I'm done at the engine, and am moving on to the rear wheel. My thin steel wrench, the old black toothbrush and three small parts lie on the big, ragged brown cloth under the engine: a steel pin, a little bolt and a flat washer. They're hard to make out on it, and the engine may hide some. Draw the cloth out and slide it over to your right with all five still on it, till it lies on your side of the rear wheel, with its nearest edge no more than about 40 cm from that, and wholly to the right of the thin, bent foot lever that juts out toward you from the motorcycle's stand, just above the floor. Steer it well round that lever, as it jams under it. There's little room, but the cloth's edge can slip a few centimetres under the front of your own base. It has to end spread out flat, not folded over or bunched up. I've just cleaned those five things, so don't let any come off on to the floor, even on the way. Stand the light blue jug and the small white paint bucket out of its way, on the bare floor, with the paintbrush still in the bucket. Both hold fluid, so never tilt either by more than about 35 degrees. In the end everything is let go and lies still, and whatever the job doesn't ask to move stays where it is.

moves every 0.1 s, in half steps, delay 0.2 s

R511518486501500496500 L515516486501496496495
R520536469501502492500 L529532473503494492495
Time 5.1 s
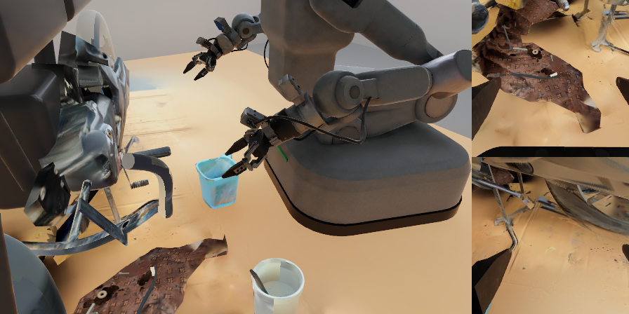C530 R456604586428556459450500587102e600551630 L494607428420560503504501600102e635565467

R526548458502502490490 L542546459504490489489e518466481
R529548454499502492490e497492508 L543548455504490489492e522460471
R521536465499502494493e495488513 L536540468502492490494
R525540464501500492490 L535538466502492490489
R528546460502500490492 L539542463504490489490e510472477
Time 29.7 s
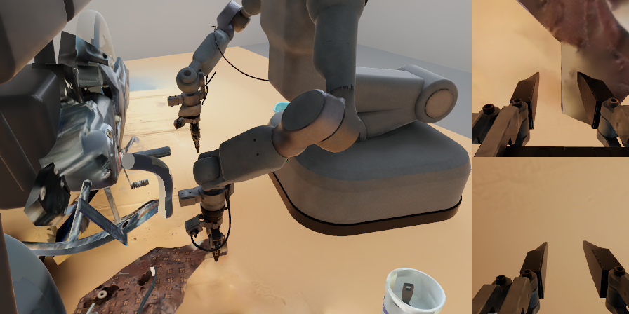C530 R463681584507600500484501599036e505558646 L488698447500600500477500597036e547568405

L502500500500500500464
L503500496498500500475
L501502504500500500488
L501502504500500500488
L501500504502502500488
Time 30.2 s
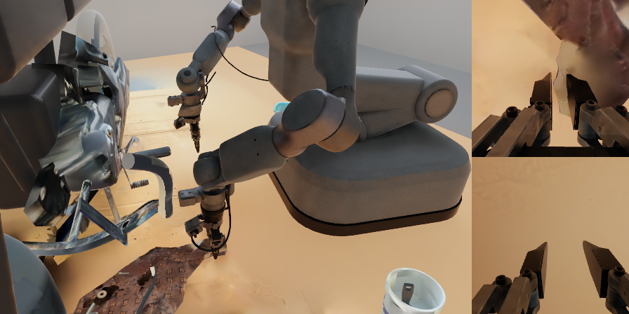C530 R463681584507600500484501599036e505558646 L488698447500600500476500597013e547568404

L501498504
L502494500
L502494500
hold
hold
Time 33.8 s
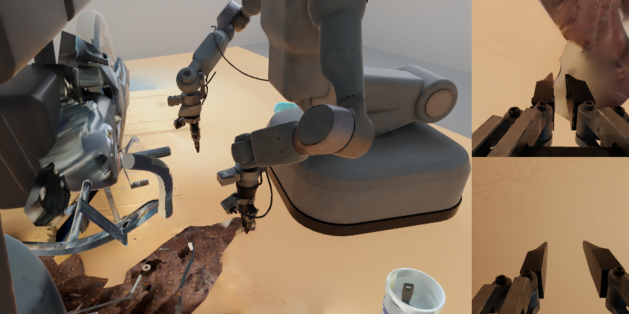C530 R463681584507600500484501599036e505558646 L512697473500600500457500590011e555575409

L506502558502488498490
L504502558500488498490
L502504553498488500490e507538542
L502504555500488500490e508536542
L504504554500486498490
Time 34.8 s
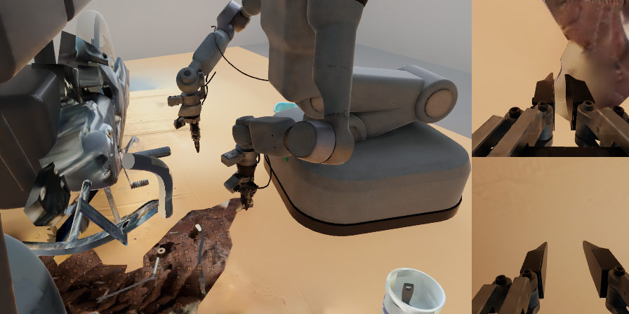C530 R463681584507600500484501599036e505558646 L512697504499600501438499579010e553591428

L497504550498488498491
L491506547500488500491
L490506545500486500491
L490506545498486498491
L487504548498488500491
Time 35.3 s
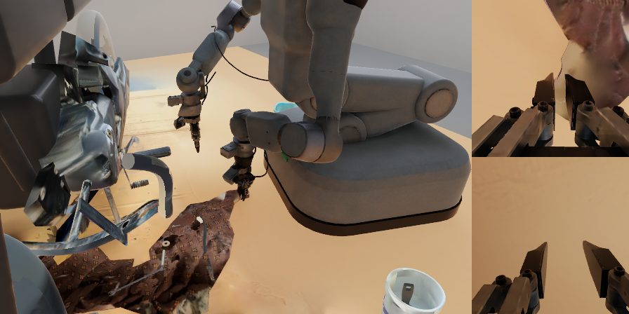C530 R463681584507600500484501599036e505558646 L509697517499600501430499571010e551597440

L483504546498488500491
L484504544500486498491
L480506543500486500491
L480506541498486500491
L483504539498488500491e470504539
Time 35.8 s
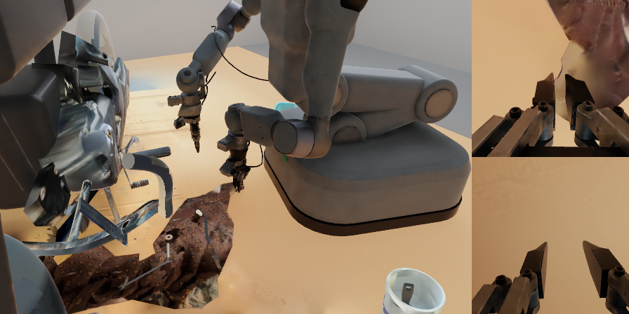C530 R463681584507600500484501599036e505558646 L505697530499600501422499563010e547601452

L484504532498490500491e470500531
L486506520498494500491
L493506517500494500491
L493504515
L493502515500494500492
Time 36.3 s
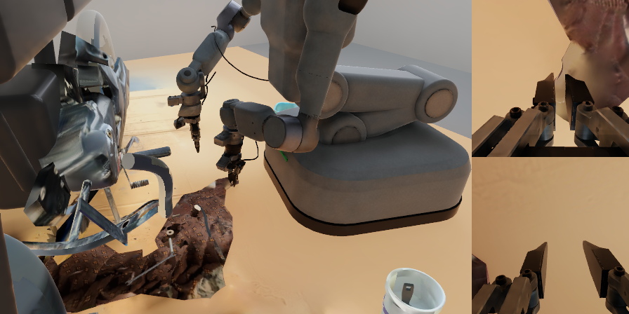C530 R463681584507600500484501599036e505558646 L501697539499600500417499556009e542602460

L494502511
L494504509e482496509
L495504507498496500492e482496509
L492502509
L497504506
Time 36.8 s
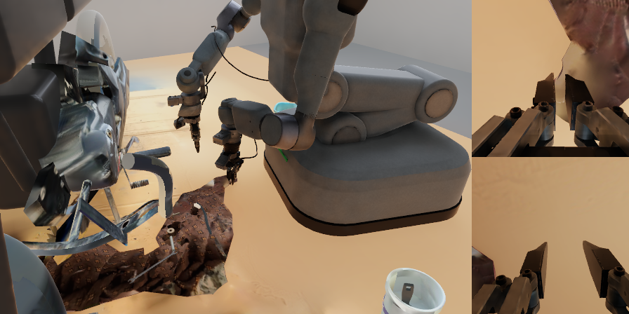C530 R463681584507600500484501599036e505558646 L499697542499600501415499553009e541602463

L499504504498498500492
L499504504
hold
hold
hold
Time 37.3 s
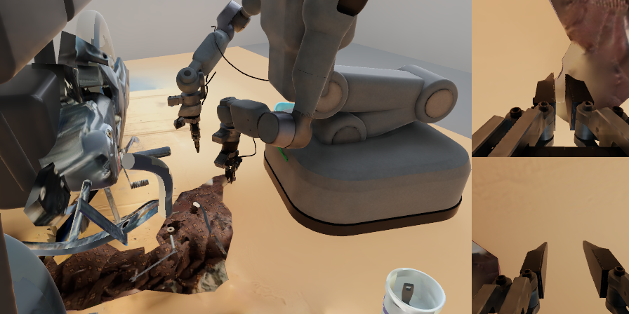C530 R463681584507600500484501599036e505558646 L498697544499600500415499552009e539601466

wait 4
L500500498500498500528
L500500498500498500528
L500492500500500498522
Re474480497 L500486500500500498506
R506502487500506498500e470482495 L496472491
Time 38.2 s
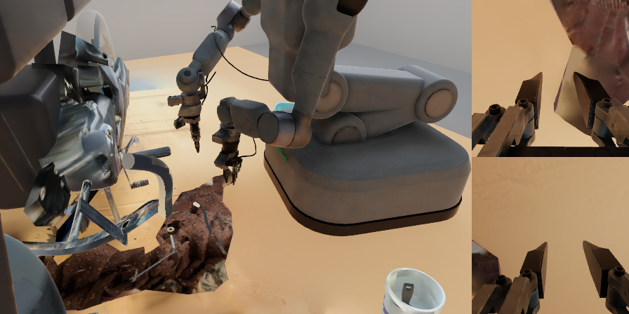C530 R463681584507600500484501599036e504558646 L498697544500600499414500552032e539601465

R509502475502514500500 L498462479
R517504464502520502500 L499454463502500502500
R524504456502522500500 L500450453502502502500
R520502469500514498500 L500462467
R519502465500516500500e490508488 L501474464501504504500
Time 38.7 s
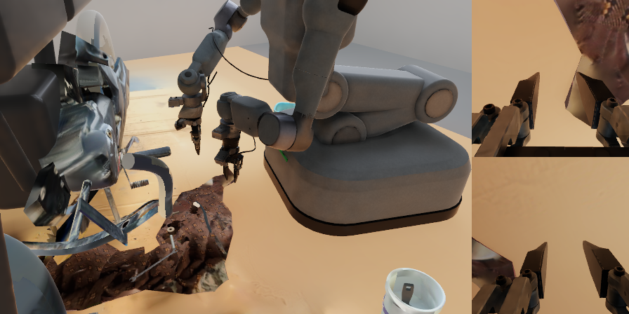C530 R465682579506600500497500600036e501558644 L499690537501600499415501552035e539600459

R519504463502524502500e490514486 L510480447499506504500
R522504457500518500500 L513486441500506502500
R521504465502518500500 L513484450500508502500
R520504469502520500500 L513484441499508504500
R525502462500518500500 L516486436499508504500
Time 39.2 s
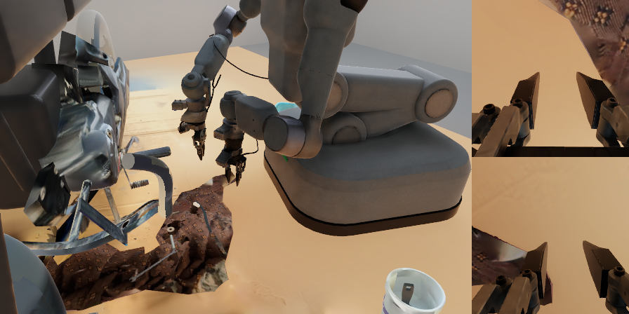C530 R469682570505600499514500599036e501562641 L501685524499600498417500555035e542597445

R516502479502510500500 L508490465
R517502475500512498500 L512490466500506502500
R518504469502520500500 L515488450500508502500
R524504460502522500500 L519488430498508502500
R521502475500512498500 L510490465
